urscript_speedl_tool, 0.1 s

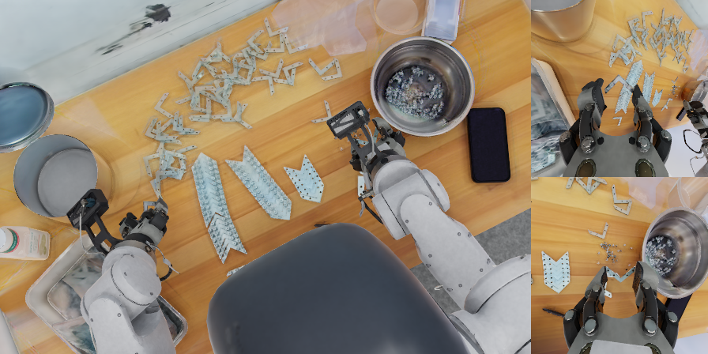R 190 1203 276, -15 77 62, 84 -24 50, 46. L -201 1162 124, 2 83 56, 68 -42 60, 47. Camera 1285, 0 99 16, 100 0 0

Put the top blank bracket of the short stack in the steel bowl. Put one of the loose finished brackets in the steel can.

speedl(in_tool([0.045, 0.123, 0.019, 0.15, -0.29, 0.12]), a=5) # right
rq_move(180) # right
speedl(in_tool([0.147, -0.008, -0.007, -0.08, 0.14, -0.56]), a=5) # left
rq_move(179) # left
